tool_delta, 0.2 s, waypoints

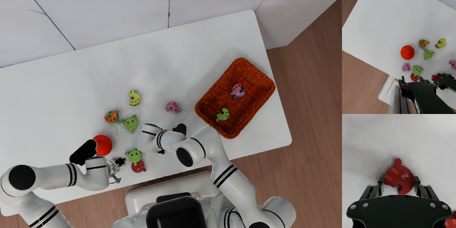R -23 1399 72, 12 99 -1, -10 0 -100, 49. L -199 1280 -24, 0 100 0, 76 0 65, 62. Camera 1417, 0 99 13, 100 0 0

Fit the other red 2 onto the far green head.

R500499501500500500514 L500500500500500500501
